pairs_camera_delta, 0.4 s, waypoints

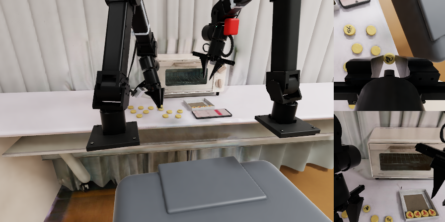R 165 -140 794, -25 93 25, -90 -32 29, 22. L -28 -24 782, 29 96 4, -25 11 -96, 24. Camera 352, 0 -92 -40

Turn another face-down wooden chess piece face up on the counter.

R: position x=+3 y=+1 z=+0 rotation rx=-0.4 ry=-0.8 rz=+0.1 grip=+1 | L: position x=-35 y=+37 z=+21 rotation rx=+18.8 ry=-17.9 rz=+12.8 grip=-4
